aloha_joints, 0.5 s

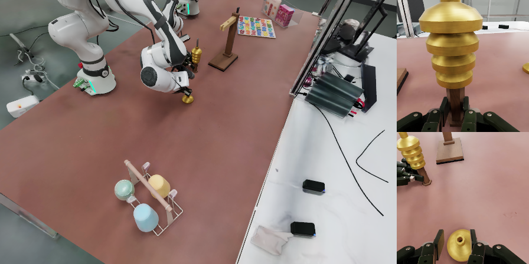R joints -15 11 13 -141 67 131 -133, 462 -392 101, 8 74 -67, 97 -21 -10, 41. L joints -54 55 -24 -101 124 110 -147, 371 -121 33, 90 -29 -32, -30 -95 2, 25. Camera 848 -1136 859, -22 56 -80, 89 45 7
[-0.949, 0.963, -0.418, -1.755, 2.158, 1.916, -2.566, 0.28, -0.269, 0.200, 0.230, -2.462, 1.177, 2.291, -2.325, 0.46]

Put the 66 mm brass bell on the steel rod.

[-0.947, 0.962, -0.419, -1.762, 2.160, 1.919, -2.554, 0.00, -0.263, 0.181, 0.241, -2.497, 1.186, 2.359, -2.458, 0.47]
